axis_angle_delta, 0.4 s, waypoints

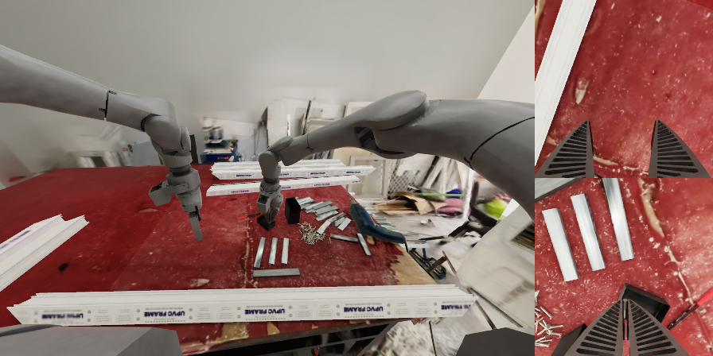R 421 18 66, 10 1 -99, 38 92 4, 4. L 296 290 152, 0 0 -100, 91 41 0, 91. Base. Camera -104 26 595, 87 1 -49, 1 -100 0

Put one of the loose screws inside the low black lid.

right position: 1.3 1.3 0.1; rotation: 0.08 -0.09 -0.99 8.5; gripper: 0.0
left position: 0.0 0.0 0.0; rotation: -0.62 0.33 0.72 0.1; gripper: 9.2
base: 0.0 0.0 0.0
